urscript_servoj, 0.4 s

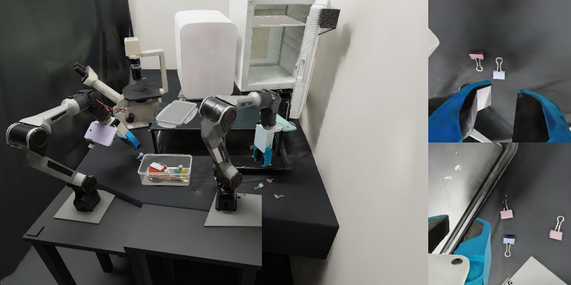R joints -42 71 -51 -1 67 149, 160 -417 70, 6 -10 -99, -84 -55 0, 32. L joints -17 66 -53 -7 67 -33, 245 143 71, 29 -22 -93, 45 89 -7, 29. Camera -714 -240 786, 81 2 -58, 3 -100 1
servoj([-0.7319, 1.2403, -0.8911, -0.0126, 1.1751, 2.6056]) # right
rq_move(194) # right
servoj([-0.3012, 1.1502, -0.9281, -0.1155, 1.1752, -0.5808]) # left
rq_move(201) # left

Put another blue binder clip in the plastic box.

rq_move(192) # right
servoj([-0.2884, 1.1550, -0.9340, -0.1284, 1.1591, -0.5616]) # left
rq_move(200) # left
